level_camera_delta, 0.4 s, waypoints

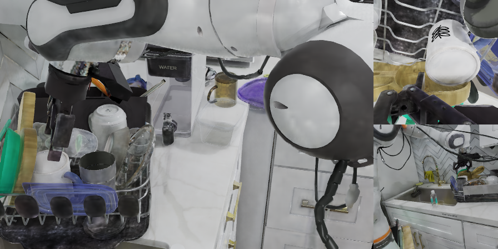R -253 500 729, -33 94 -10, 30 0 -96, 87. Camera 689, 0 53 85, 100 0 0

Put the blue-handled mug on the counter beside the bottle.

R484546498499499500499
